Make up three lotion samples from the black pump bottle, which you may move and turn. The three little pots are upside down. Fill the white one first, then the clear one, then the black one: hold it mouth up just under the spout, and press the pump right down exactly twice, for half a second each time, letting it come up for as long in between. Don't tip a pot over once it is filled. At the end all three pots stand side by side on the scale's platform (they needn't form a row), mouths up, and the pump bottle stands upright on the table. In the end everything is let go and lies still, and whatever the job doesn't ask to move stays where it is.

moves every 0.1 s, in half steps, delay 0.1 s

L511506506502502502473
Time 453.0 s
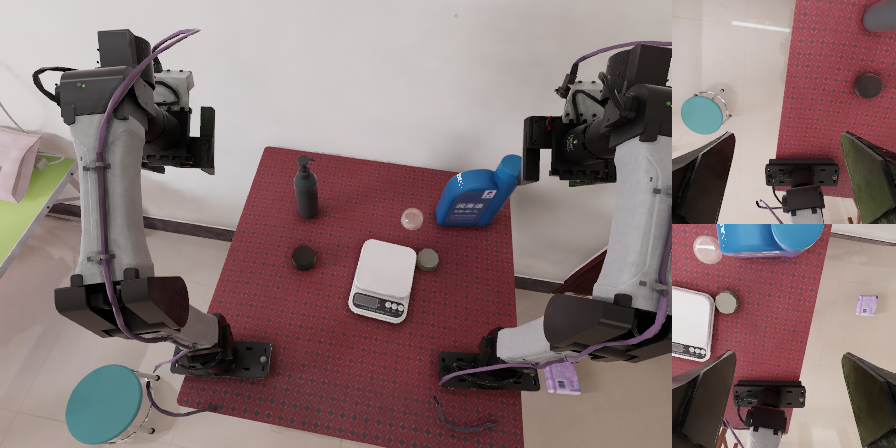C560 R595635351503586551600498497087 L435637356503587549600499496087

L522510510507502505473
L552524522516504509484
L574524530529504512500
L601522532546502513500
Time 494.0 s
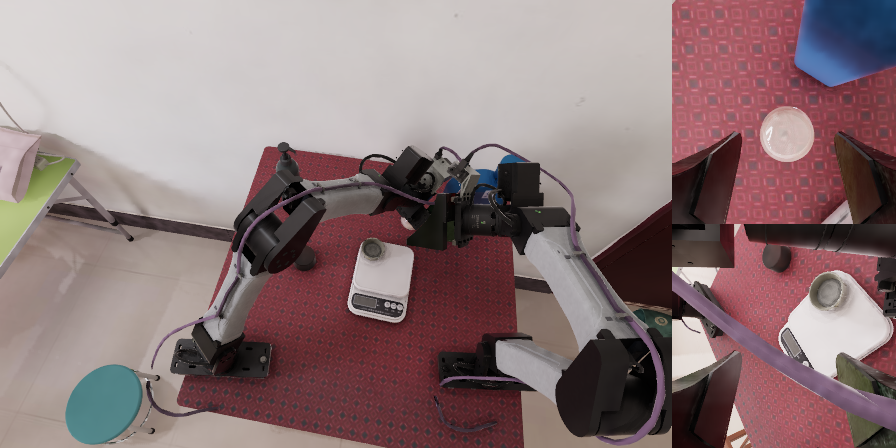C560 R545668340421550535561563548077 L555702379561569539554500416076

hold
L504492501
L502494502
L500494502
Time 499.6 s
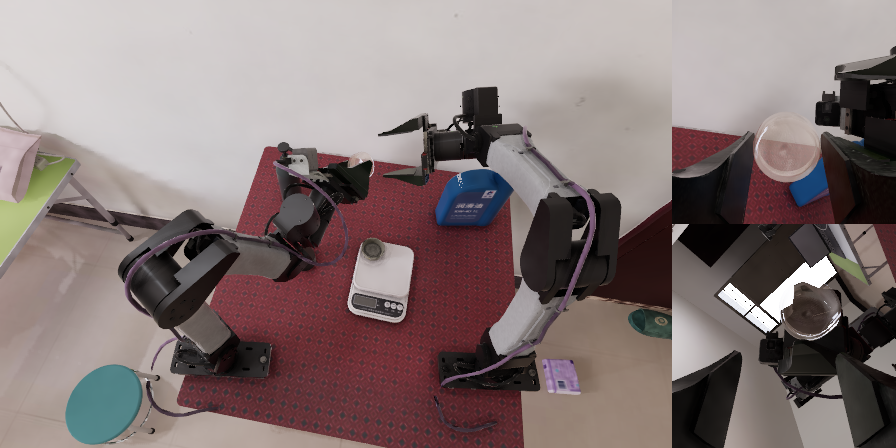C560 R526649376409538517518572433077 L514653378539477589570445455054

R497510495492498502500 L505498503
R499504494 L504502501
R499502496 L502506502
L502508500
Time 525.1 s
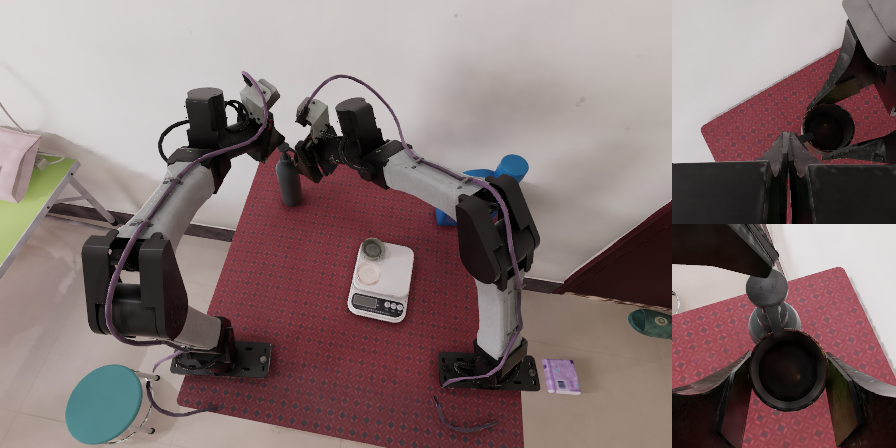C560 R483671390420540544548499588055 L475654394564533570574502432000

hold
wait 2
R494498499 L502500500
R488498500
R490498500 L502502500
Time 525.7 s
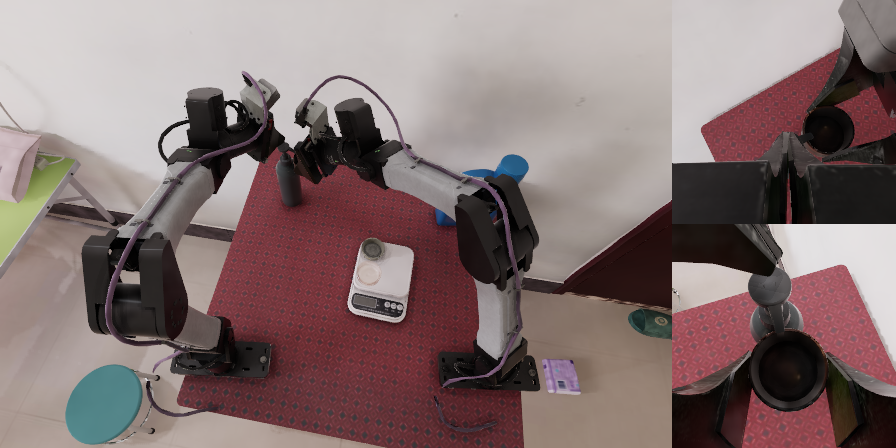C560 R483671390420541544548500588055 L475654394564533570574502432000

R494502499
R500506500 L500504500
R502504502 L500504500
R502506502 L500506500
R502504502 L502508500
R502504502 L501534496
R502504502 L498560492
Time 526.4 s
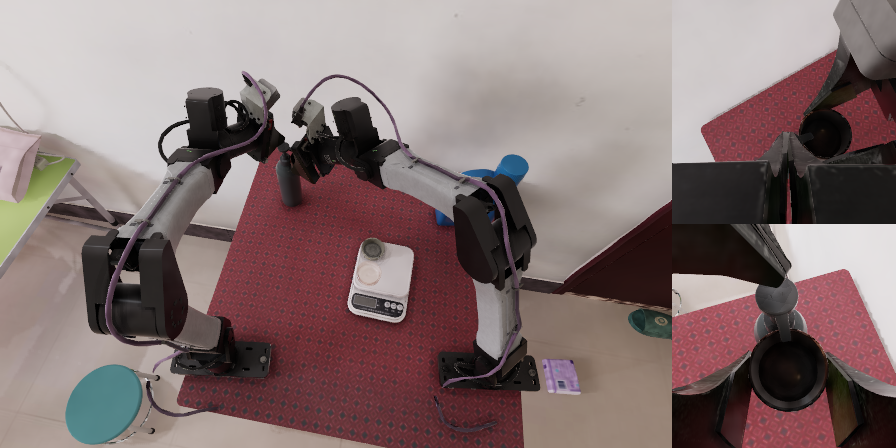C560 R481671389419540543547499588055 L475654394564533570574502432000

L497580486
L496584482
L494574481
L494566481488498502500
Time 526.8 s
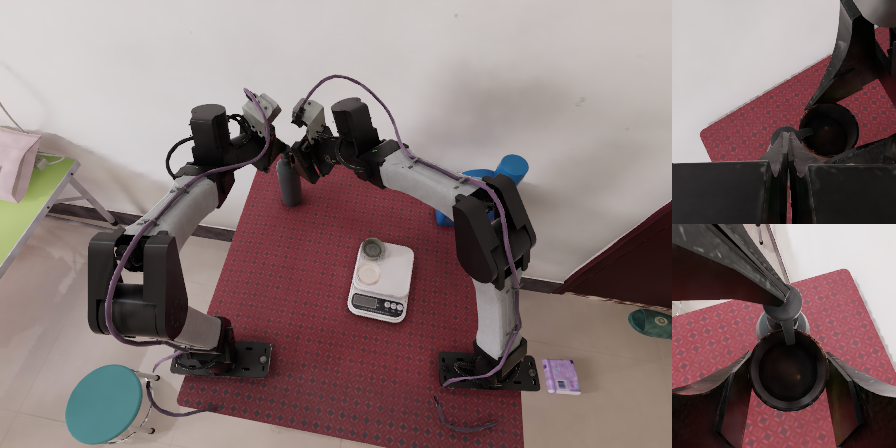C560 R481671389419540543547500588055 L475659394565526572573507432000

L492566479480498502500
L491568477476498503500
L492564479476498503500
L492560479476498503500
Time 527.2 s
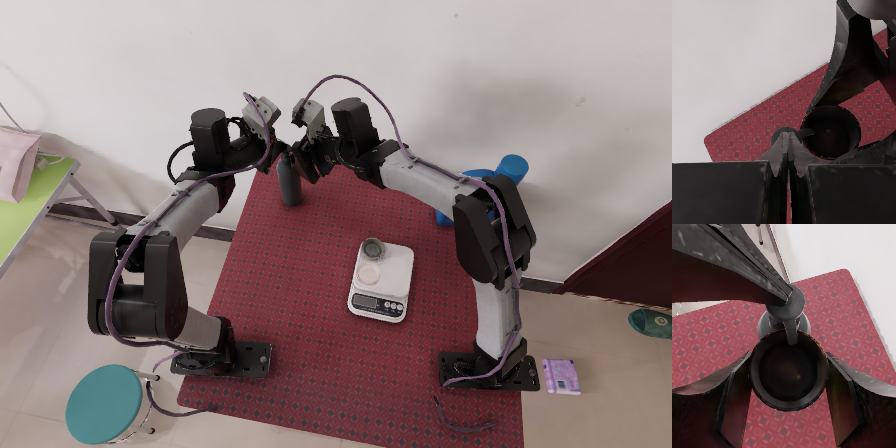C560 R481671389419540543547500588055 L475659395565524572573509432000

L496530489476498503500
L497498496476498501500
L498472498476498501500
L498454500482498502500
L499476496484498501500
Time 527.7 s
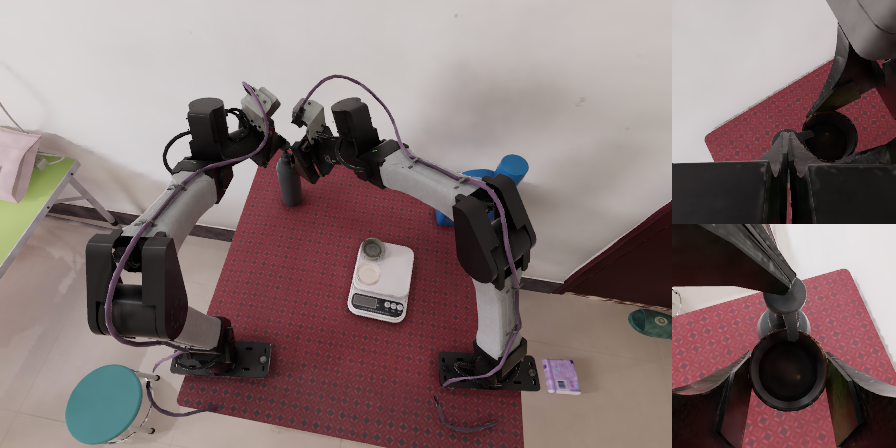C560 R481671389419540543547500588055 L475655395565528571573505431000

L500486498490498502500
L498492500494498501500
L499488504
L497514505
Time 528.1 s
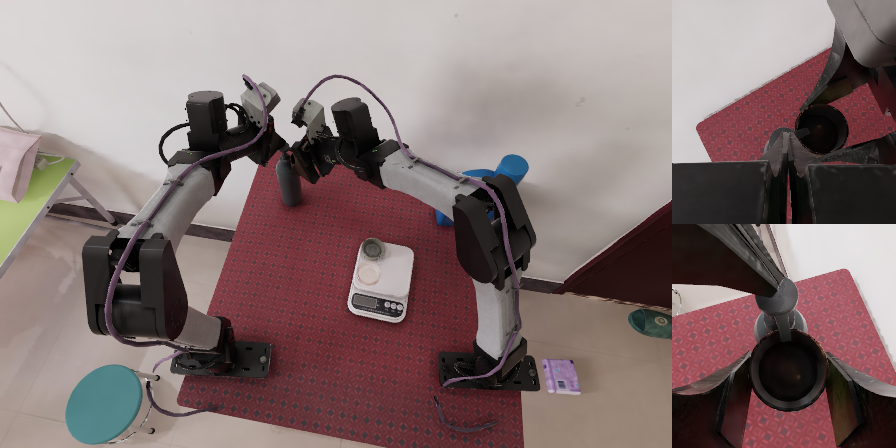C560 R481671389419540543547500588055 L475656393564534569573500431000

L498542502
L495568497
L494584491
L494572489
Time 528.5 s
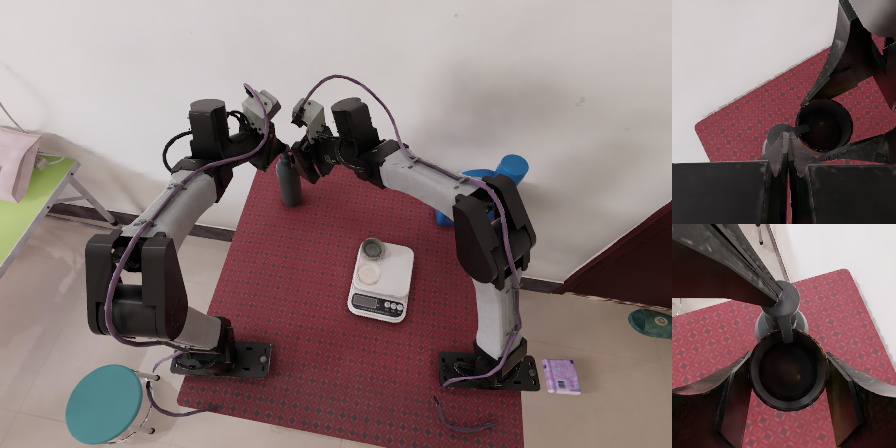C560 R481671389419540543547500588055 L475659393565531570573503431000

L493564485492498502500
L492564481482496502500
L492566479478496502500
L492564479476496503500
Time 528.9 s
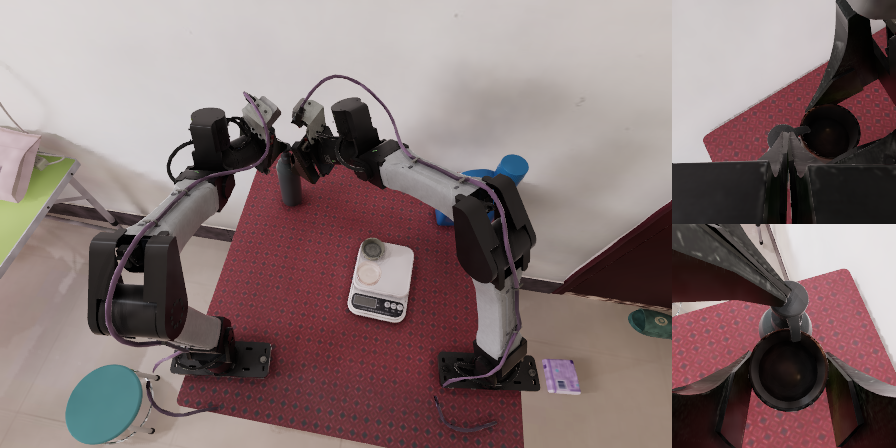C560 R481671389419540543547500588055 L475659394565525572572508432000

L494560481476496503500
L496526491478498501500
L500496498478498501500
L500470500478498501500
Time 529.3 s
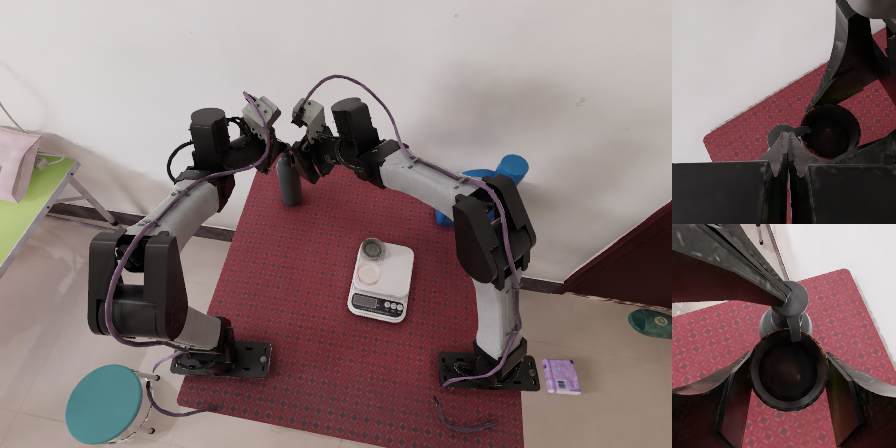C560 R481671389419540543547500588055 L475659394565527571572506431000

L500450502484498501500
L494464489486496501500
L488472480492496502500
L474464454496492503540
